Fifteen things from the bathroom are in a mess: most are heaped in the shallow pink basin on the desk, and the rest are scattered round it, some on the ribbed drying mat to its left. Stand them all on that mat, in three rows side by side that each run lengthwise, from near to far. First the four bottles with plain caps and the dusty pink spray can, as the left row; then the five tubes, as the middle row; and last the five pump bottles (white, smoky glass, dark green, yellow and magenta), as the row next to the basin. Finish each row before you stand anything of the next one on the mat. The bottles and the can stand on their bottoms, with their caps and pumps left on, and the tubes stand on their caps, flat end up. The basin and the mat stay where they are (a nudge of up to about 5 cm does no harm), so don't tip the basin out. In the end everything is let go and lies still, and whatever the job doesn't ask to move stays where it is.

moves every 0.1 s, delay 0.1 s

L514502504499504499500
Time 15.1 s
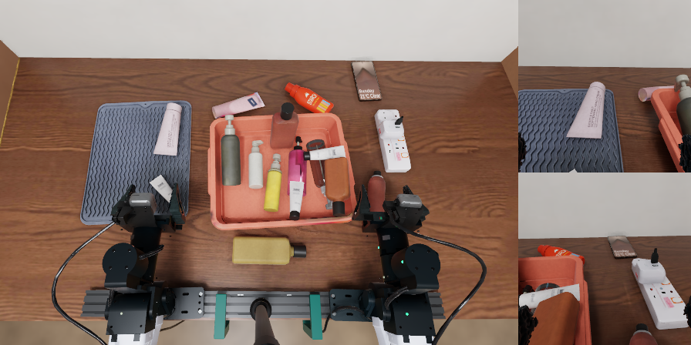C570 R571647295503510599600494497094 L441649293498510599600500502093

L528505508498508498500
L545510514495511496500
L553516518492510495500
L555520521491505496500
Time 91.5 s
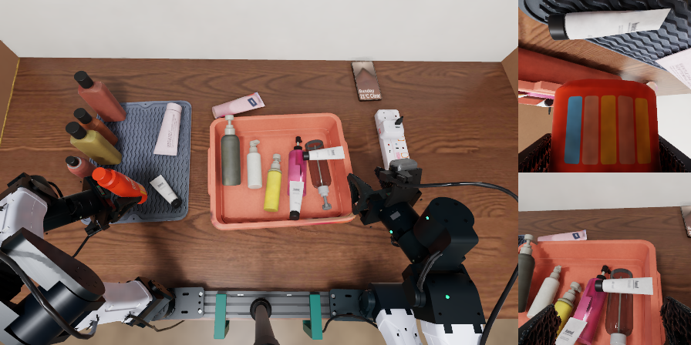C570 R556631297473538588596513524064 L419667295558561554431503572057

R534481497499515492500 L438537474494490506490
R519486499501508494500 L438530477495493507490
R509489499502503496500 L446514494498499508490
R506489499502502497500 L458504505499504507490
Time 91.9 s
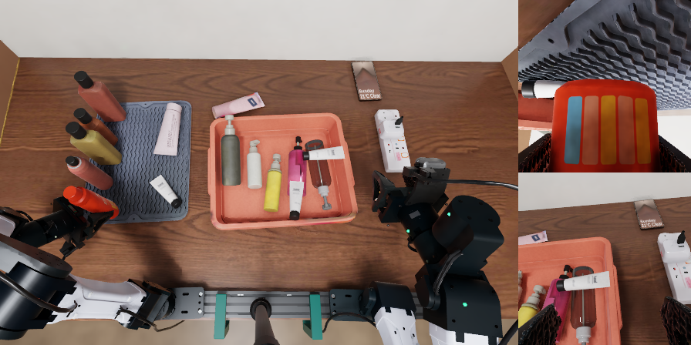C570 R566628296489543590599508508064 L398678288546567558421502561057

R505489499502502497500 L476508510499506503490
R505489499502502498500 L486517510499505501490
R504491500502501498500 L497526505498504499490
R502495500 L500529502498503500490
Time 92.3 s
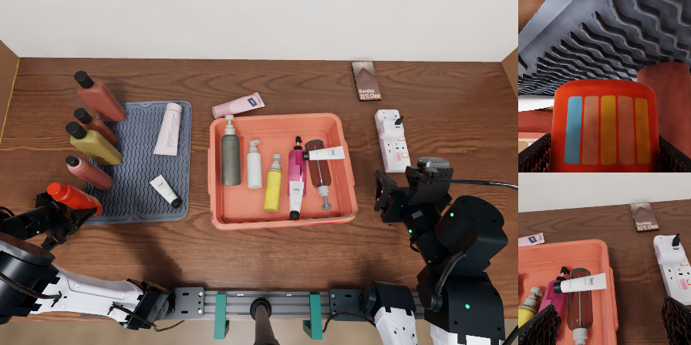C570 R567626296491542590600506507064 L388680290545569557422498563057

R500498500 L501524499
R500499500 L505521497498502498490
L508517496497502497490
L509514495497501497490
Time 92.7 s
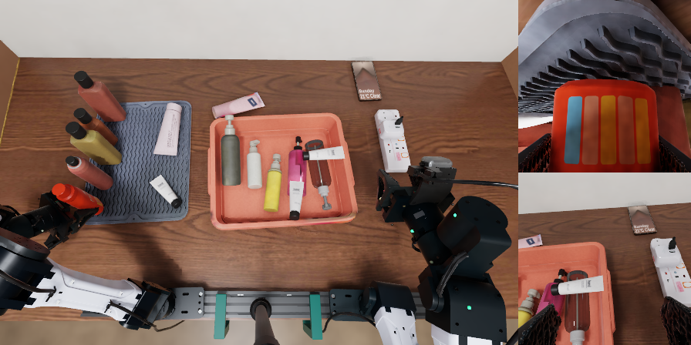C570 R567625296492542591600505507064 L386685292544569557423496564057

L509510495498501497490
L509509495498501497490
L509509495498501497490
L509509495498501497490
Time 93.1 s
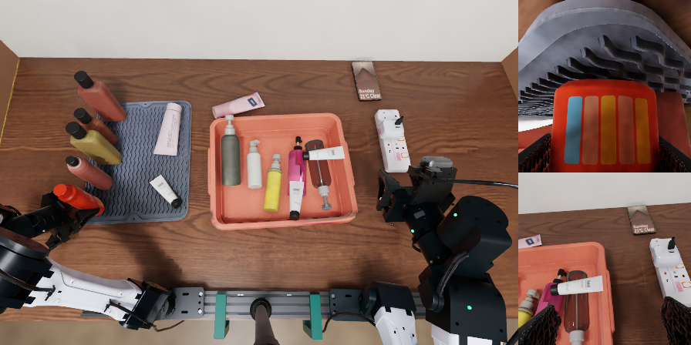C570 R567625296492542591600505507064 L386686292544569557423496564057

L507507496498501498490
L504505497
L502503499
L501502499
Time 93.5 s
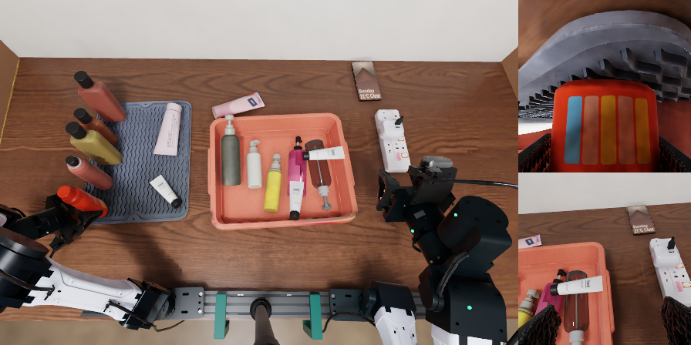C570 R568625296492542591600505506064 L388688291546569556424498564057

hold
hold
hold
hold
L500500500500500500534
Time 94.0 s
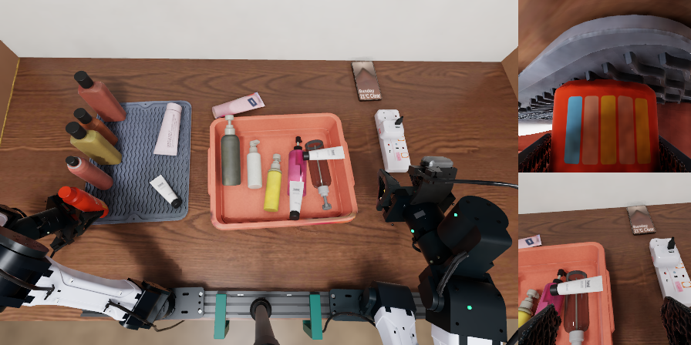C570 R568625296492542591600505506064 L388688291546569556424499565057

L500500500500500500534
L500500500500500500526
hold
hold
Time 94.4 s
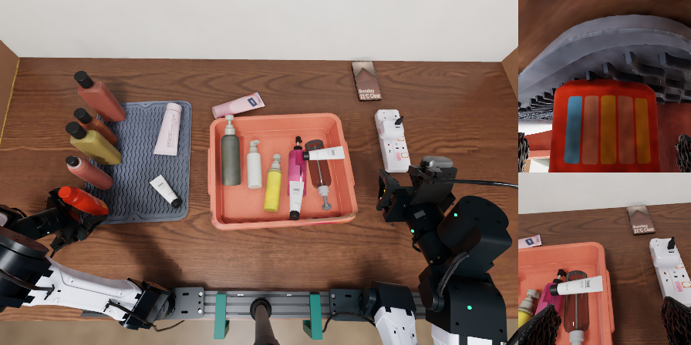C570 R568625296492542591600505506064 L388688291546569556424499565090

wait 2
L494491493
L488482486
L478470479
L464462475502499506500
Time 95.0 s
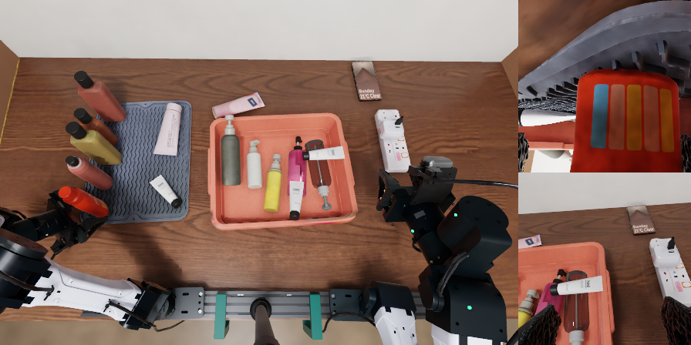C570 R568625296492542591600505506064 L389685288550568554424504565090

L466450476504499512500
L472440478505499518500
L484430486506503524500
L490424492507505529500
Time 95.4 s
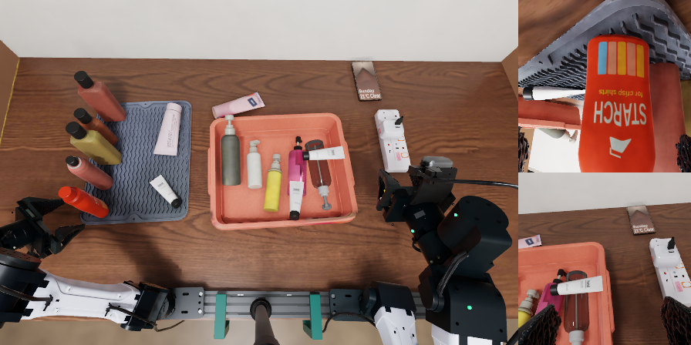C570 R568625296492542591600505506064 L383671281545568558422498563090

L508434503507515531500
L523447510505523532500
L535462519504532533500
L540472523504537533500
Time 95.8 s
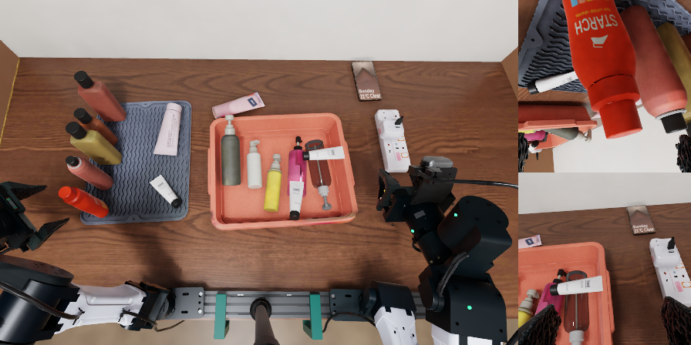C570 R568625296492542591600505506064 L387652283533575557438472573090

L540483523505539532500
L538491523506539532500
L536500522507539531500
L535504522508539531500
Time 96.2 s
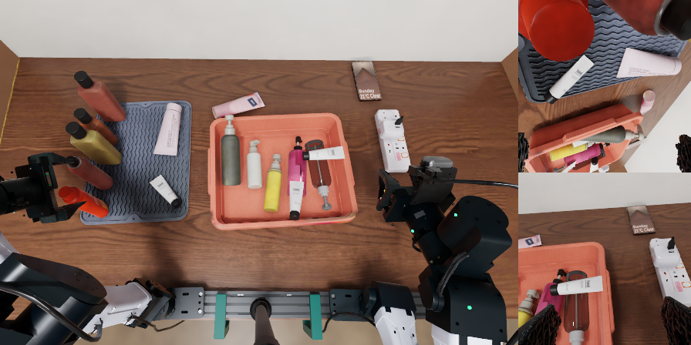C570 R568625296492542591600505506064 L401646295531581549486453587090

L533509522510538531500
L532511522512537531500
L530515524514536531500
L527518526515536531500
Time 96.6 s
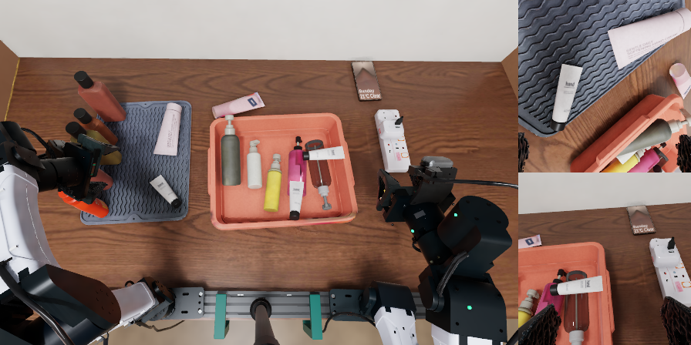C570 R568625296492542591600505506064 L414650306527584548539445574090

L522523531517534531500
L519527534519533531500
L514533539521531531500
L511539542522529531500
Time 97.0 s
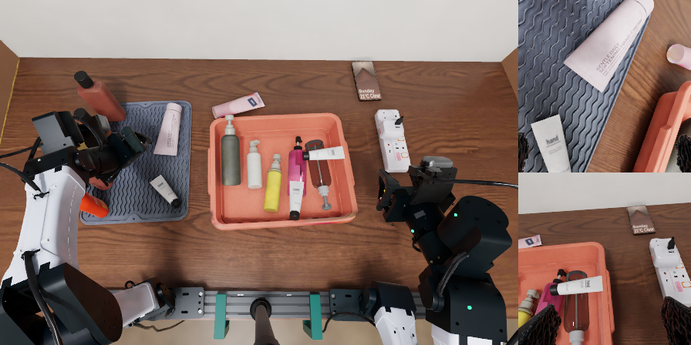C570 R568625296492542591600505506064 L423658321521578560578450538090

L507547542520526530500
L504550540519524529500
L501542533515518525500
L499535526512514521500
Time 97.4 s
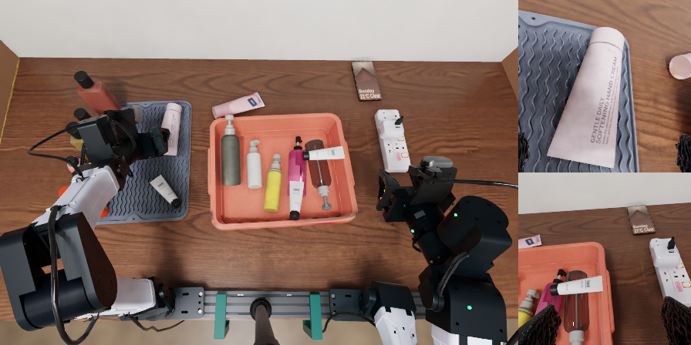C570 R568625296492542591600505506064 L427671338518564575596472501090

L498520514507508514500
L496509505502504509500
L496502500500501505500
L496498501501500504500
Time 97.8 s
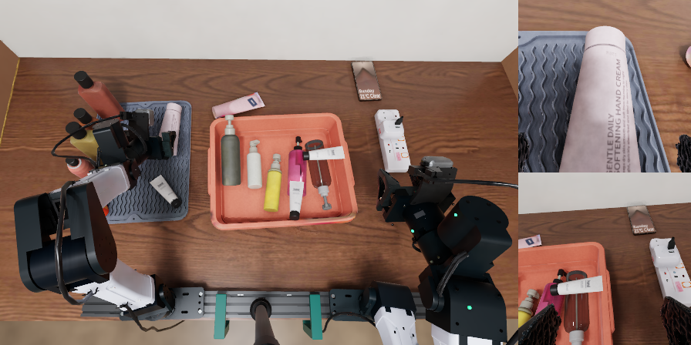C570 R567625296492542591600505507064 L427678343518560578598484489090

L496499501
L496499501
L496499501
L497498501
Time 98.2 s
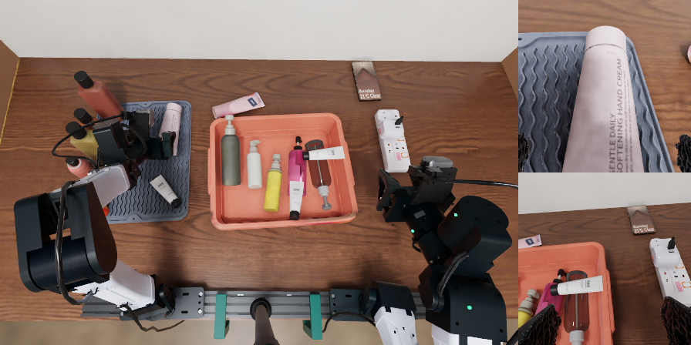C570 R567625296492542591600505507064 L427678343518560578598486488090

L498498501
L499498501
L499498501
L500498501
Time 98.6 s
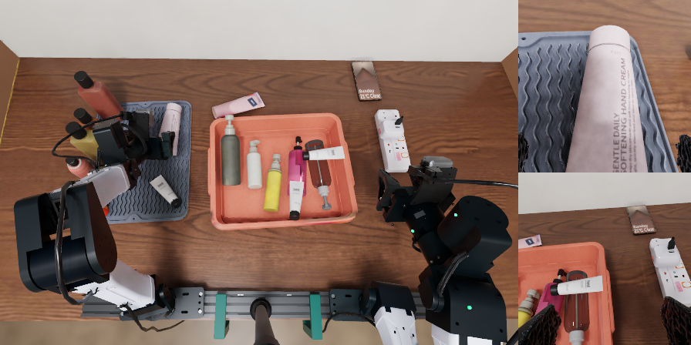C570 R567625296492542591600505507064 L426678343516561578599487489090

L500498501
L500498501
L500498501
L500498501
L500498501
hold
L503505510
L505512520
L507519527
L506523530
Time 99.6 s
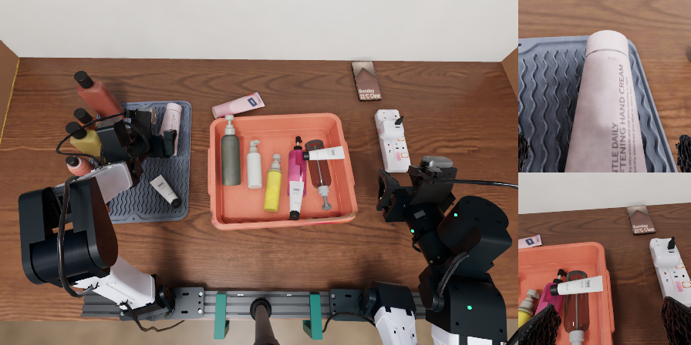C570 R567625296492542591600505507064 L428680346517560578599489488090

L505520531
L504519531
L504516526
L502514522
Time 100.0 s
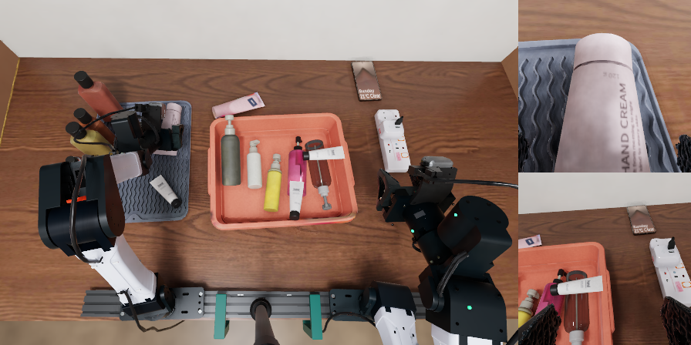C570 R567625296492542591600505507064 L430687355517561578599489487090

L501510517
L500507514
L500505510
L500503507
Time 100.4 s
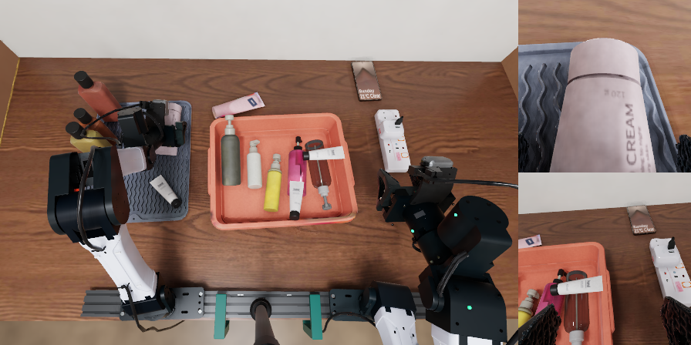C570 R567625296492542591600505507064 L430690359517561578599489488090

L500502506
L500502506
L500502506
L500502505
L500502503
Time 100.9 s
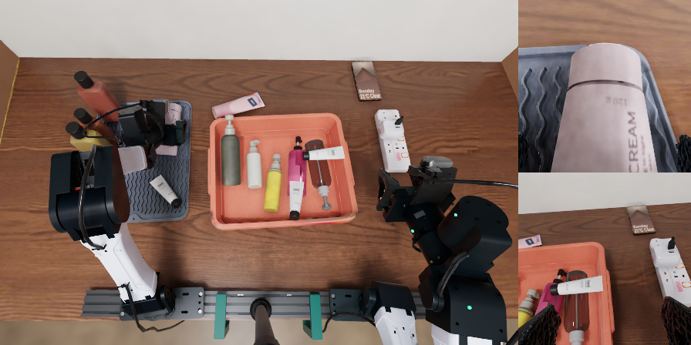C570 R567625296492542591600505507064 L430691360516561578599489488090

L500501502
hold
hold
hold
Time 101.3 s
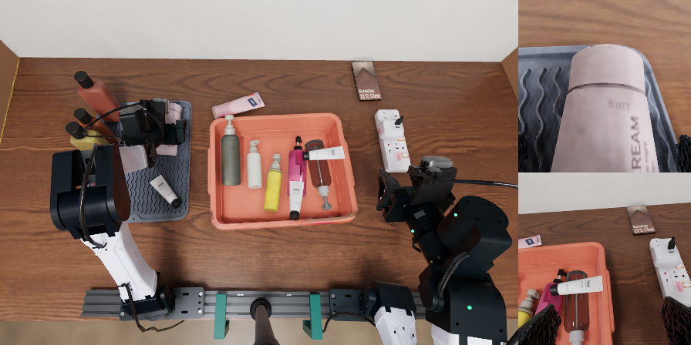C570 R567625296492542591600505507064 L430691361516561578599488489090

hold
L500501500500500499460
L500500500500500499460
L500500500500500500460
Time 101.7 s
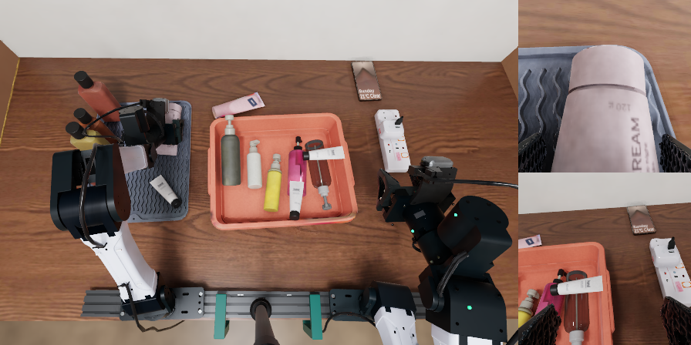C570 R567625296492542591600505507064 L430691361516560578599488489063

L500500500500500500460
L500500500500500500460
L500500500500500500460
L500500500500500500460
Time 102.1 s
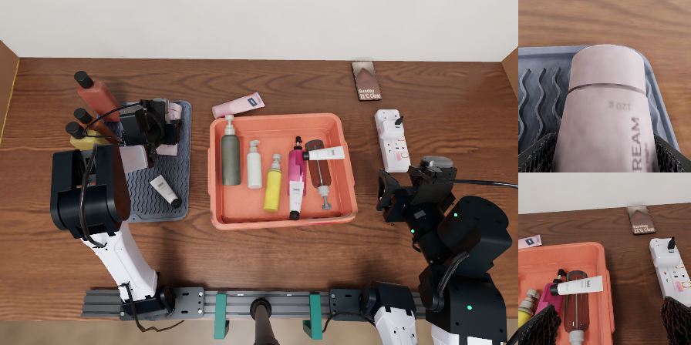C570 R567625296492542591600505507064 L430691361516560578599487489055

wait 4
L500487500
L500473499
L500456499501501501490
L499439500503501503490
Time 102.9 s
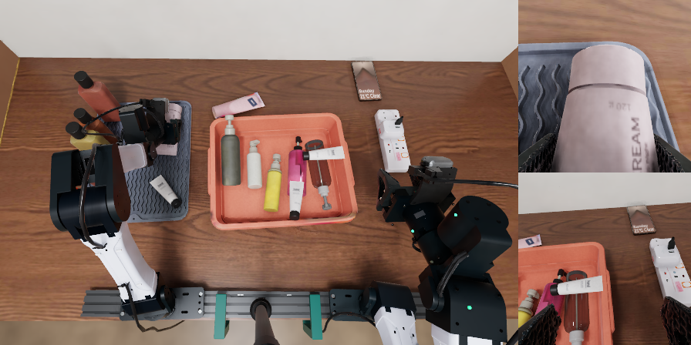C570 R567625296492542591600505507064 L430691360517564575598486490055

L494438508505503512490
L489445512505506521490
L485462511501511533490
L481475507496514542490
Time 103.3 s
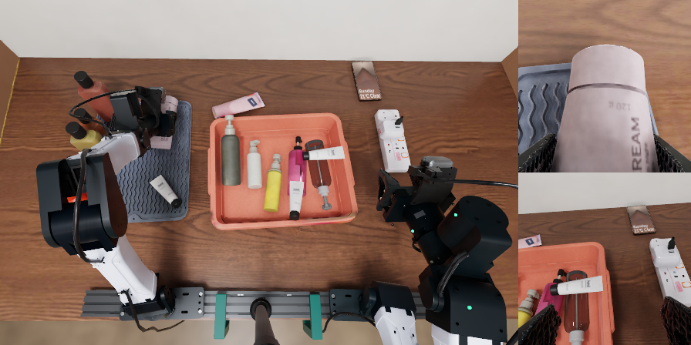C570 R567625296492542591600505507064 L429680360513569572599494488055

L478477508493518547490
L475478509491520549490
L473483509488522549490
L472491506484523548490
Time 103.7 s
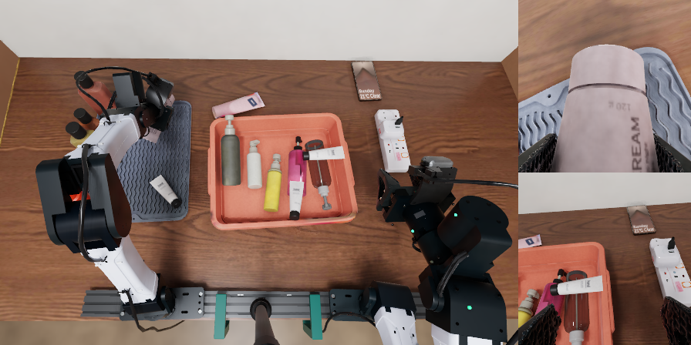C570 R567625296492542591600505507064 L425675362495578562590531469055

L473495504480524547490
L473494504478525546490
L474492506476526544490
L474491505475527542490
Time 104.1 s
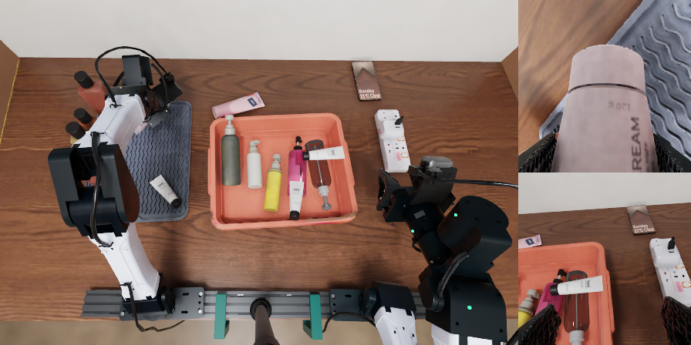C570 R567625296492542591600505507064 L419675363474584547560552440055

L474491505473527540490
L474492503470527539490
L474491504468527538490
L475490504467527536490
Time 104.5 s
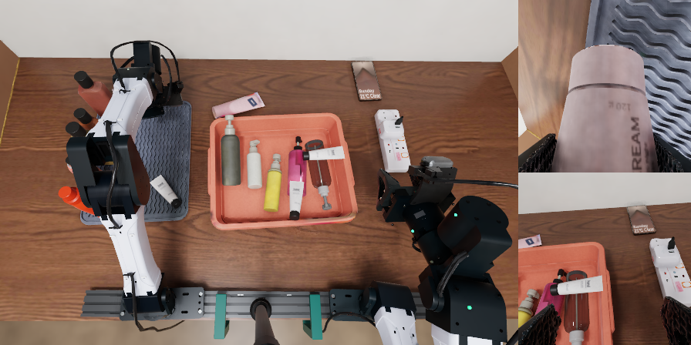C570 R567625296492542591600505507064 L414676365454583531522544413055

L476489503468525533490
L478489502469522530490
L482497501476517523490
L486506501482513518490
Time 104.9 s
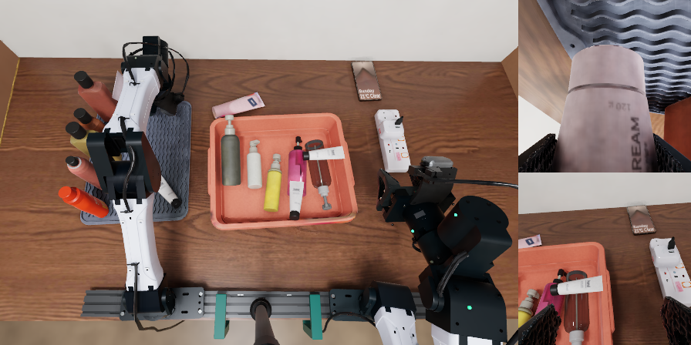C570 R567625296492542591600505507064 L408676366438576519490516402055

L490514498488508512490
L493518499493505508490
L496517496494502506490
L497519491493501505490
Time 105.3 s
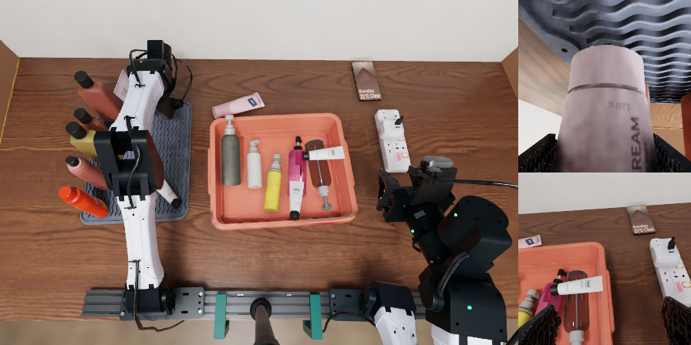C570 R567625296492542591600505507064 L406679368433572518481507402055

L497514492494501504490
L497509492494501504490
L497506492495501504490
L497506492495501503490
